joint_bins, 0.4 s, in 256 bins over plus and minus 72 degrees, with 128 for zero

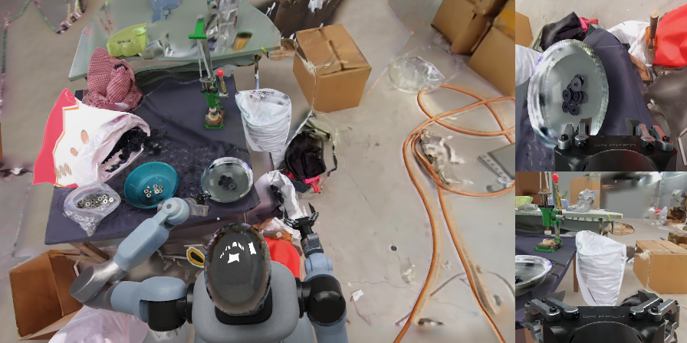R joints -97 79 35 128 9 -13 -5, 428 -215 136, 96 14 -24, 15 -99 3, 103. L joints 34 -33 7 -120 24 30 60, 474 165 107, 50 -28 -82, -82 16 -55, 51. Camera -143 -44 1360, 52 -1 -85, -5 -100 -2

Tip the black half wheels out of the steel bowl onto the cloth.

128 128 128 128 128 128 128 255 111 121 140 133 141 119 146 121
